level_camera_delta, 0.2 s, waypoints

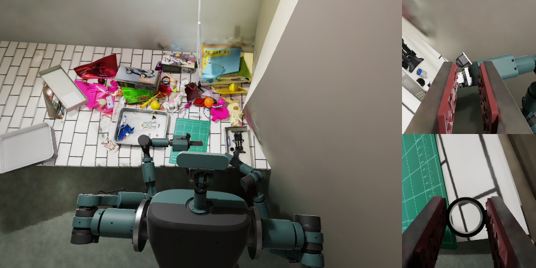R 155 1238 305, -45 74 50, 71 64 -30, 22. L 9 1108 348, 99 12 2, 11 -81 -57, 12. Camera 1324, 1 94 34, 100 -1 0

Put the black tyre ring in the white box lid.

R575515504514478447478 L500500500500500500499
